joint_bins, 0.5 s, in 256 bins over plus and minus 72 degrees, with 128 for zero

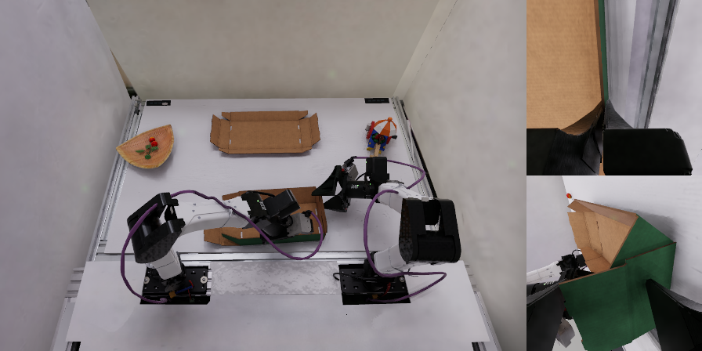R joints -2 85 35 -12 -60 30, 244 -157 71, 26 86 -44, -10 -43 -90, 87. L joints -67 95 61 -36 9 19, 121 -4 32, 0 -37 -93, -100 -6 3, 2. Camera -181 18 937, 51 1 -86, 0 -100 -1

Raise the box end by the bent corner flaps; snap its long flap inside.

127 130 131 123 129 124 253 128 128 128 128 128 128 0
